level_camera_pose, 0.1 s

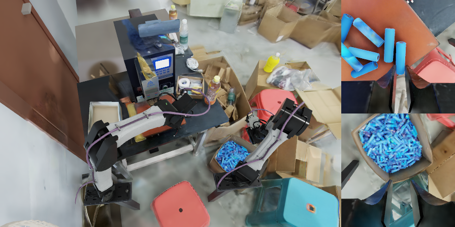R 481 1009 443, -5 90 44, 92 -13 36, 28. L -1 756 419, 7 85 52, 91 16 -39, 13. Camera 887, -2 85 53, 100 2 0
R620752361495590544592487536028 L500689355507585552591516461013

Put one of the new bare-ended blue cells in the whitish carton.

R610743361498589546592484536028 L498680353508585552591516461000
